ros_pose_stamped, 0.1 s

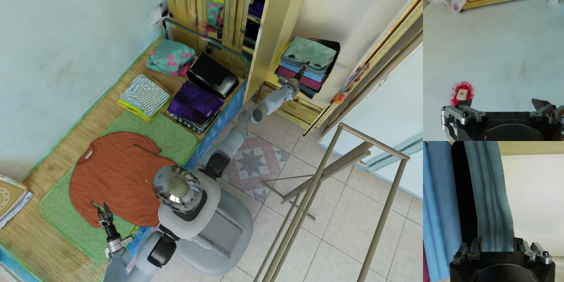R -109 -1170 302, -8 -99 -7, -1 -6 100, 49. L 414 232 305, 75 -54 38, 31 -22 -93, 102. Camera -170 87 1613, 21 -32 -92, -84 -54 0
right_pose: {position: {x: -0.1088, y: -1.1704, z: 0.3020}, orientation: {x: 0.729, y: -0.031, z: -0.025, w: 0.683}}
right_gripper: {position: 0.0485}
left_pose: {position: {x: 0.4136, y: 0.2318, z: 0.3051}, orientation: {x: -0.253, y: 0.496, z: -0.738, w: 0.380}}
left_gripper: {position: 0.1022}

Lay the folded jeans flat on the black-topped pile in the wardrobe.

right_pose: {position: {x: -0.1105, y: -1.1694, z: 0.2977}, orientation: {x: 0.733, y: -0.033, z: -0.026, w: 0.678}}
right_gripper: {position: 0.0069}
left_pose: {position: {x: 0.4136, y: 0.2317, z: 0.3053}, orientation: {x: -0.253, y: 0.496, z: -0.738, w: 0.381}}
left_gripper: {position: 0.1034}
